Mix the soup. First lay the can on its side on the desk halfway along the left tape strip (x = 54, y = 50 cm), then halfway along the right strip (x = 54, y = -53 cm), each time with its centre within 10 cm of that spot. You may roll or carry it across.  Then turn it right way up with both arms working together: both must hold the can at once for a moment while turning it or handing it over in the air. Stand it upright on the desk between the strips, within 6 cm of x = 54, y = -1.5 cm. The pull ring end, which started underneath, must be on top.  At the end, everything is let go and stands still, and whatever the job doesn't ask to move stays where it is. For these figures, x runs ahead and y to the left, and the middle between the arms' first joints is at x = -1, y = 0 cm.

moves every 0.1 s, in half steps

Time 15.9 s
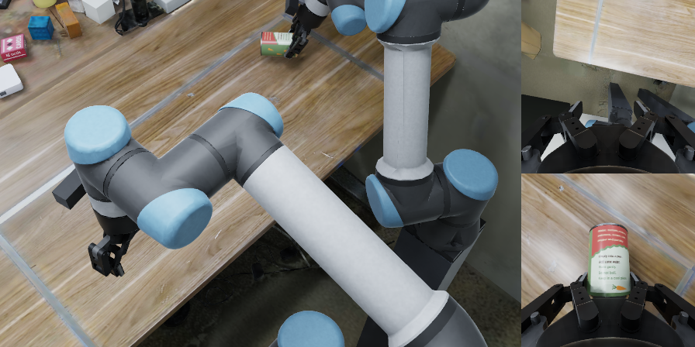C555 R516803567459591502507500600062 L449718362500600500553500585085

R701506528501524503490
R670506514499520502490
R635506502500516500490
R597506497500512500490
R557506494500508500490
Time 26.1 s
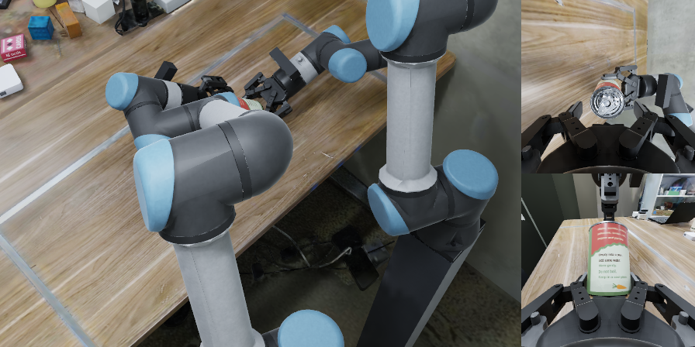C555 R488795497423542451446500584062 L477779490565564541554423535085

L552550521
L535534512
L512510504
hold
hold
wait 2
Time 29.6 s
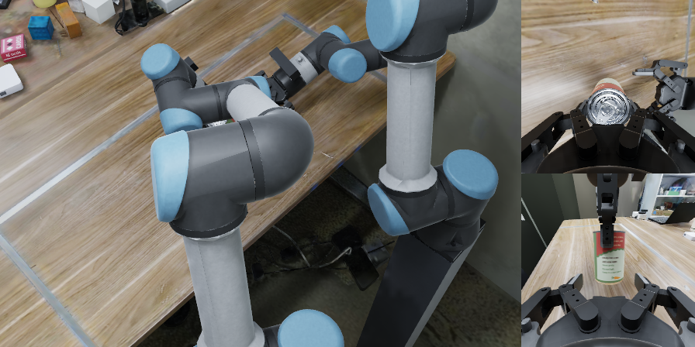C555 R488795497423542451446500584085 L473789487534592521577460549062

L477504492478500536490
L479506493481500535490
L480508494480500537490
L484512496481500535490
L488514498478500536490
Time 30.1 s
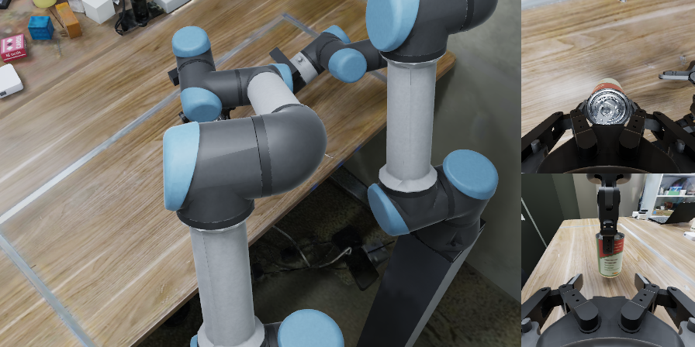C555 R488795497423542451446500584085 L469793484507600504584492554062

L493520501488500523490
L496522503495500509490
L499518502
L499514502
L499508502
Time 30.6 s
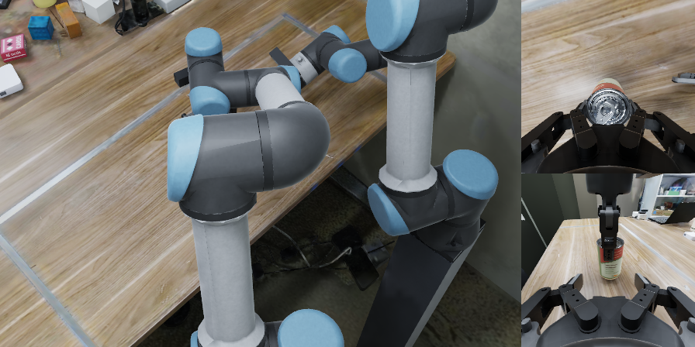C555 R488795497423542451446500584085 L468797484500600500584500554062

L499508502
L499506502
L499508502
L499506502500500500523
L499504502500500500523
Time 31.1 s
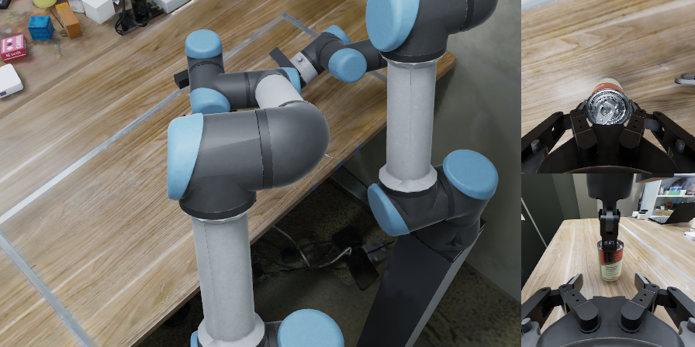C555 R488795497423542451446500584085 L468798484500600500584500554065

L499500502500500500523
L499500502500500500518
L499488502
L500476500
L500466500
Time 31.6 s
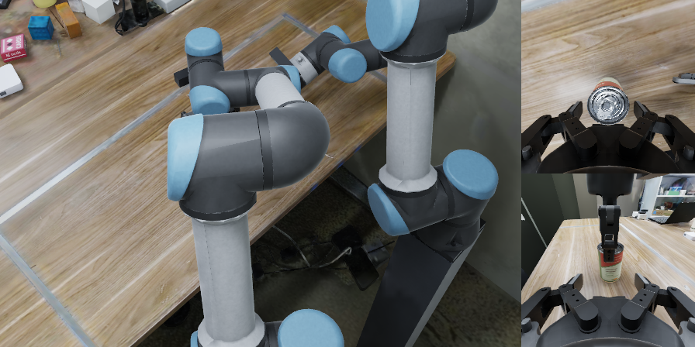C555 R488795497423542451446500584085 L468796484500600499584500554085

L499462502
L499462502
L497460501
L495462497
L490460497
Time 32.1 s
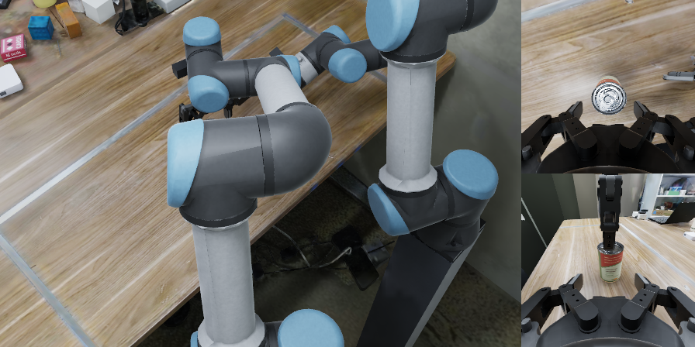C555 R488795497423542451446500584085 L468790484500600499584500554085

L491460495
L490460497
L495470497
L496482500
L497490501
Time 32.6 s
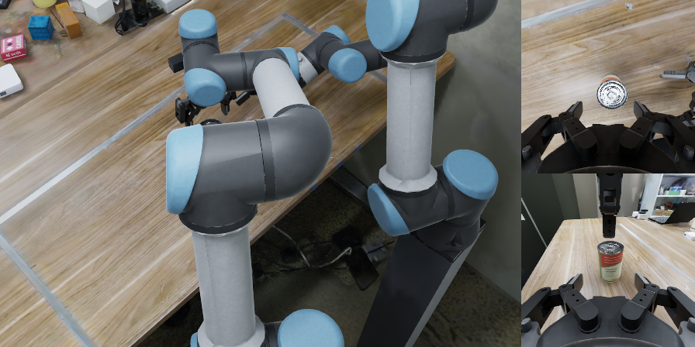C555 R488795497423542451446500584085 L466784483500600499584500554085

L497492501
L498492499
L500494500
L500496500
hold
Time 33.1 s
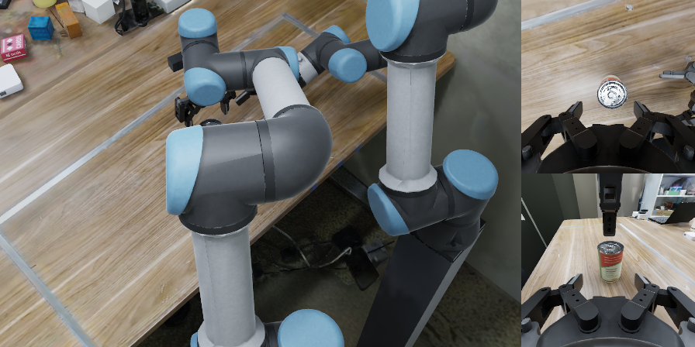C555 R488795497423542451446500584085 L466783483500600499584500554085

hold
hold
hold
hold
hold
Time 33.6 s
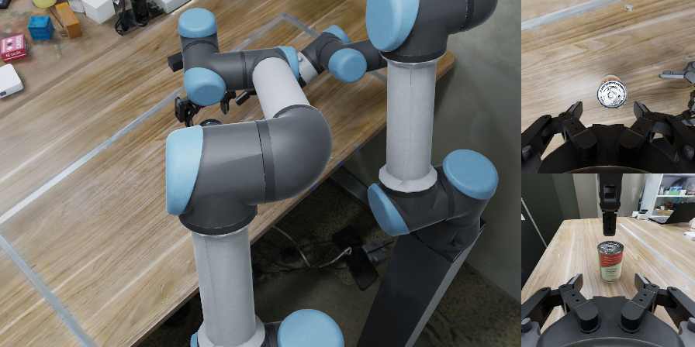C555 R488795497423542451446500584085 L466783483500600499584500554085

hold
hold
hold
hold
hold
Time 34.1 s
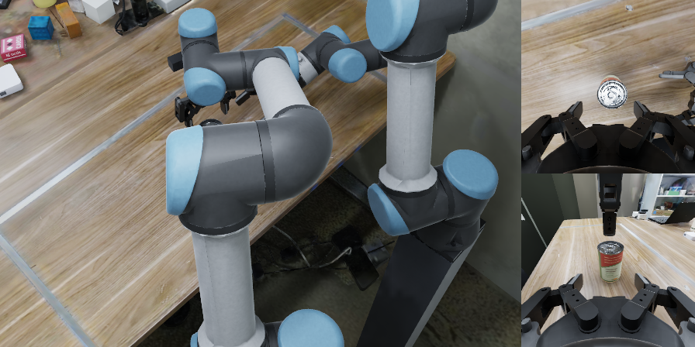C555 R488795497423542451446500584085 L466783483500600499584500554085

done
